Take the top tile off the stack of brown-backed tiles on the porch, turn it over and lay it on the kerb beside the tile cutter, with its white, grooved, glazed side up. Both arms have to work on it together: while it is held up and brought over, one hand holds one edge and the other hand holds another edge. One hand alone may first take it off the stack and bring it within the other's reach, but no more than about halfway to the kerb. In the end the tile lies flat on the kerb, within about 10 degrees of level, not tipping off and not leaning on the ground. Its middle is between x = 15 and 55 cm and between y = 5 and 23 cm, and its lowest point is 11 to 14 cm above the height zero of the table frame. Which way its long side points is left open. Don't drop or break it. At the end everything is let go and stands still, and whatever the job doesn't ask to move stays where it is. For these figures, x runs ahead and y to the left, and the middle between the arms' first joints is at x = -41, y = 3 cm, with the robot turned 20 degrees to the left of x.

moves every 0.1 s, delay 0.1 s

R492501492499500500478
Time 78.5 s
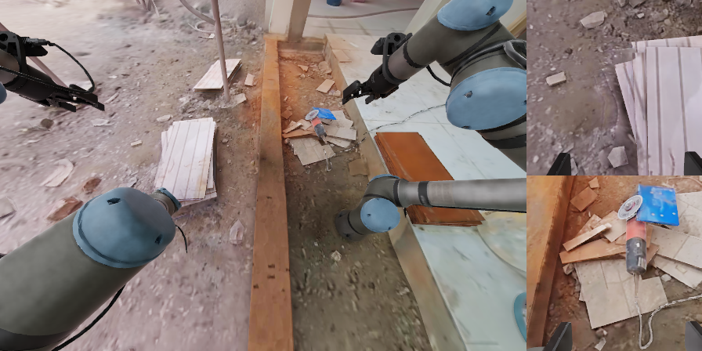C560 R588585380497588548600500507087 L354588363498589545600497509087

R483501483497501500478
R469502467495502500479
R463501457494502500495
R454502438493502500500
R451502426493503500500
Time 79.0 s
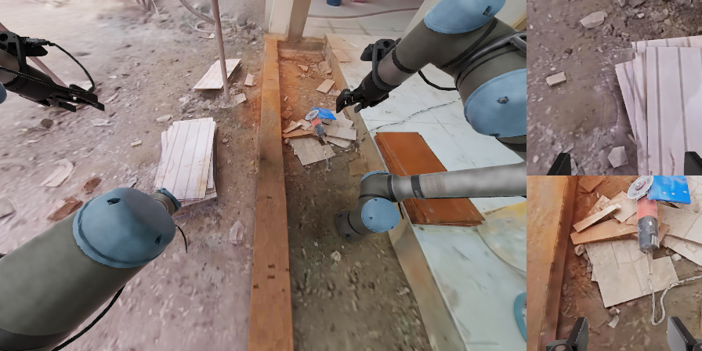C560 R574586364499591541600499505066 L354588363498589545600497509087

R454502415493503500500
R461501412493503500500
R472500409493502501500
R478500408494502501500
R489500408495502500500
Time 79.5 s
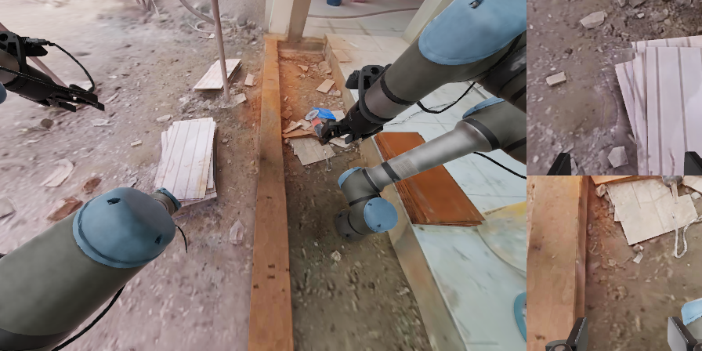C560 R558587323500595530600500500066 L354588363498589545600497509087

R496500409496502500500
R508500411496502500500
R515500413497501500500
R527499419
R534499422498500500500
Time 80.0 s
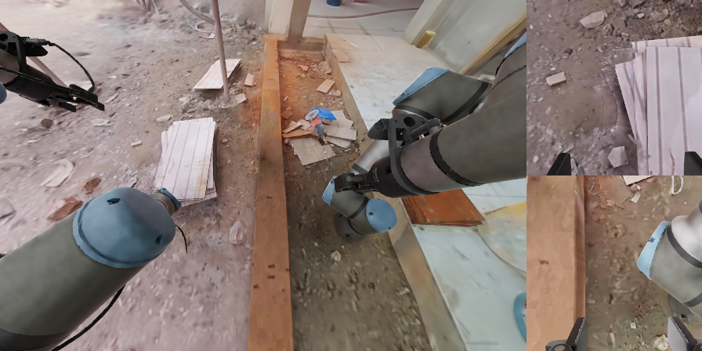C560 R561587283501597525600500498066 L354588363498589545600497509087

R546500430
R552500436
R561500446
R566499452
R575500463
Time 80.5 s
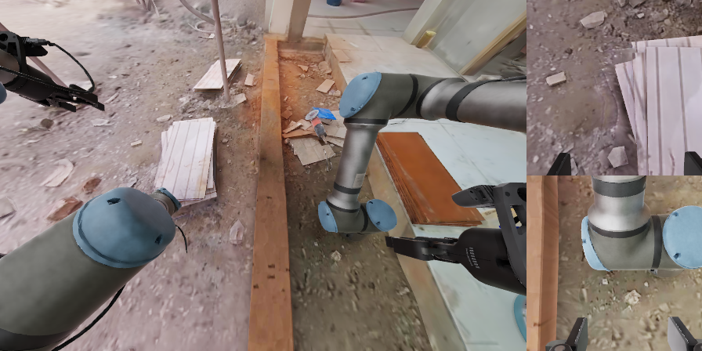C560 R586587255501597524600500498066 L354588363498589545600497509087

R579502471501500500500
R585505484503500500500
R589508493504500500500
R594511509505500500500
R596513519505500500500
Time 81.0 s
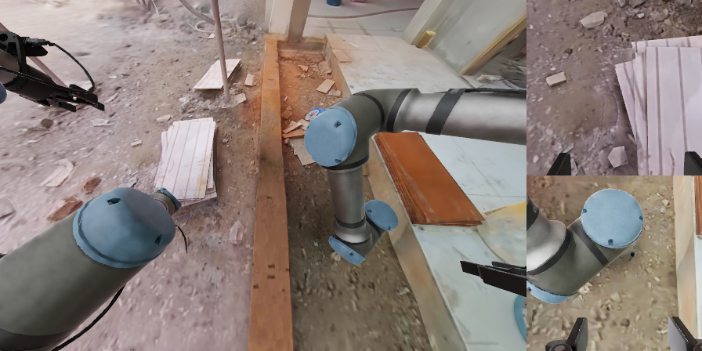C560 R625590247501596528600500498066 L354588363498589545600497509087

R593514534507500500500
R589515542507500500500
R583516555508500500500
R579517561507500500500
R571517570508500500500
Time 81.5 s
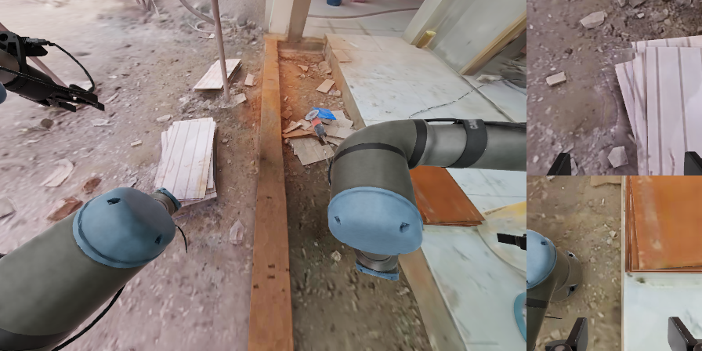C560 R665597268501592538600499498066 L354588363498589545600497509087

R566516575508500501500
R558516582509500501500
R553516585509500500500
R544516589509500500500
R540515591508500500500
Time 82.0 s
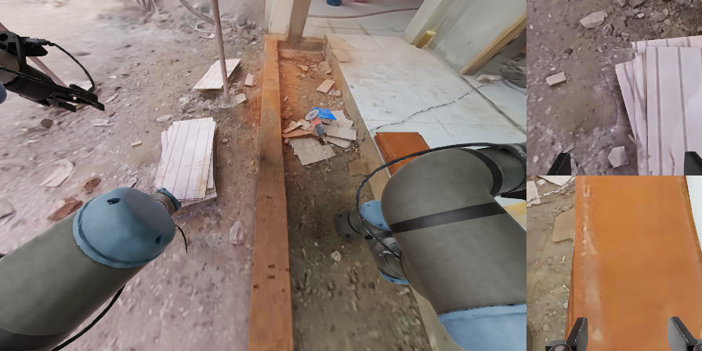C560 R692604305502586551600499498066 L354588363498589545600497509087

R530514586508500501500
R524513578507500500500
R515510564506500500500
R512509556505500500500
R507507540504500500500
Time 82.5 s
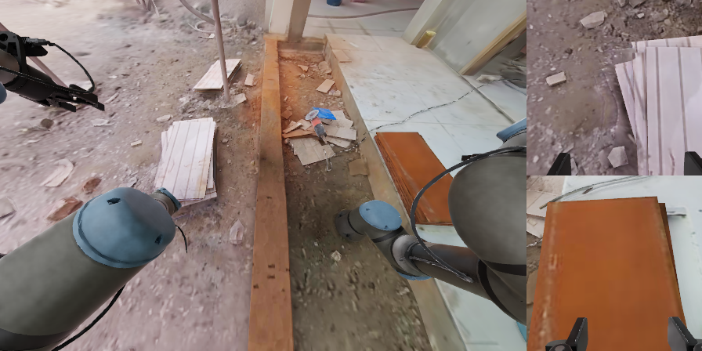C560 R703609339502580560600500498066 L354588363498589545600497509087

R505505531
R502503515
R501502507
hold
hold
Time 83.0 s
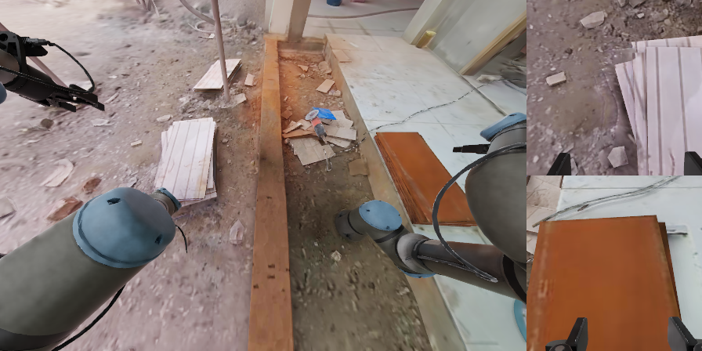C560 R704610347501579561600500498066 L354588363498589545600497509087

R505508506499499503500
R509516511499499505500
R515531520497497508500
R518539524496496509500
R518543524496496509500
R514540519497497508500
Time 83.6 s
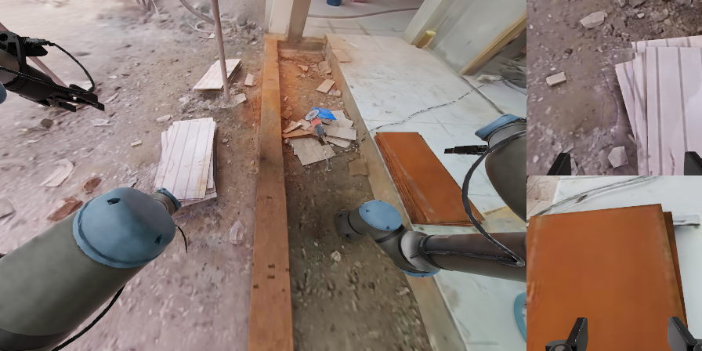C560 R710624355489581557599512502066 L354588363498589545600497509087

R508534514498498505500
R506530511
R503522507
R501519504
R500510502
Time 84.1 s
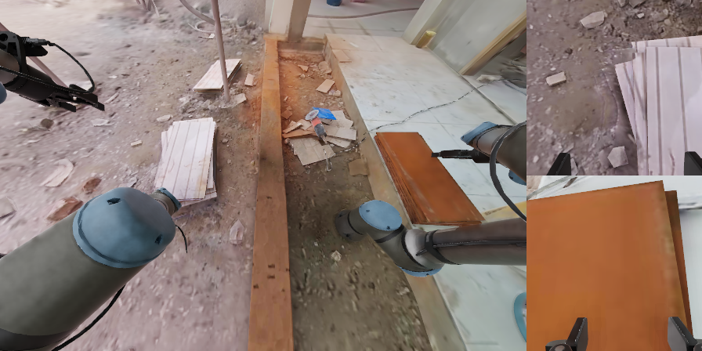C560 R713636359485582556599516503066 L354588363498589545600497509087

R500505501
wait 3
R500501500
hold
R500501500
R500502500
R500502500
R499502500
R499502500
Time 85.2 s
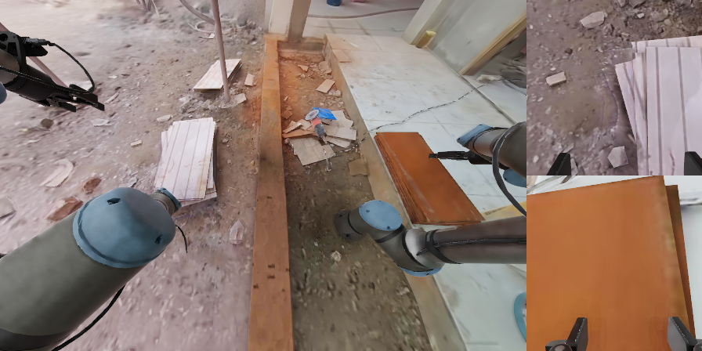C560 R713638359485582556599516503066 L354588363498589545600497509087

R499502500
R500502500
R500502499
R500502500
R500502499
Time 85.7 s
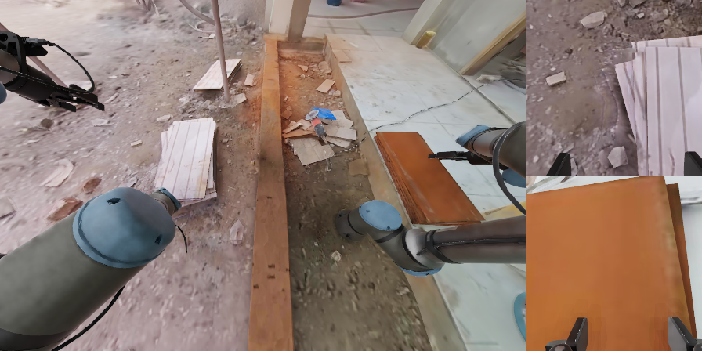C560 R713639359485582555599516504066 L354588363498589545600497509087

R500502500
R500502499
R500502500
R500502500
R500502500
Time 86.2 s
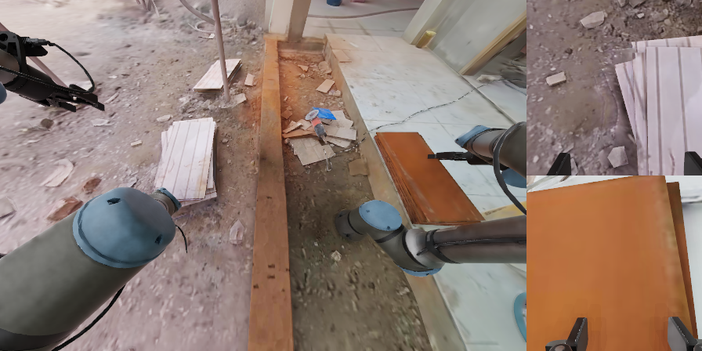C560 R713639359485582555599516503066 L354588363498589545600497509087

R500502499
R500502499
R500502500
R500502500
R500502500
